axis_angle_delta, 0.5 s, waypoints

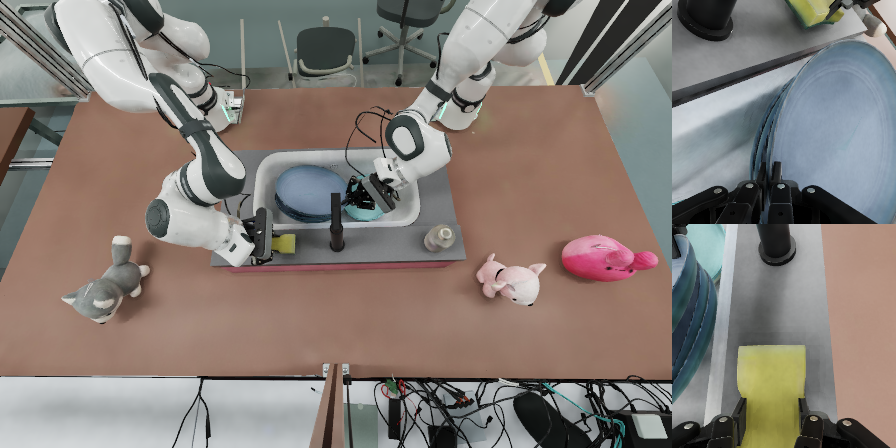R 617 -168 183, -10 42 -90, 100 3 -9, 43. L 464 40 146, 15 -75 -65, -56 -61 57, 8. Camera 826 24 937, -34 -2 -94, 0 100 -2

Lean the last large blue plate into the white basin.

right position: 0.2 0.4 -0.5; rotation: 0.00 -0.54 0.84 1.8; gripper: 0.5
left position: -0.8 -0.2 0.0; rotation: -0.11 0.25 -0.96 0.8; gripper: 0.0
